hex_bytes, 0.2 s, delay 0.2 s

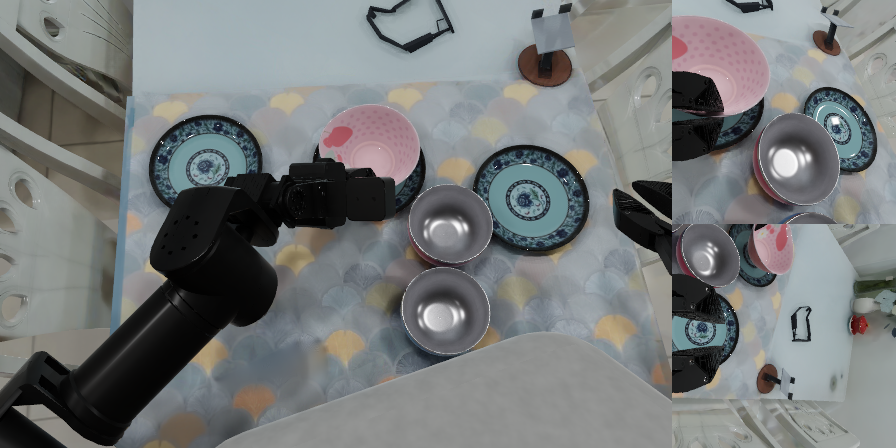R 341 632 271, -28 56 78, 93 -3 36, 22. L 54 780 340, 56 74 37, 2 44 -90, 4. Camera 870, 0 94 34, 100 0 0

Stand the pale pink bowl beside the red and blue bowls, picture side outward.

800800800800800800C1D80280B7F77FB805807FFF
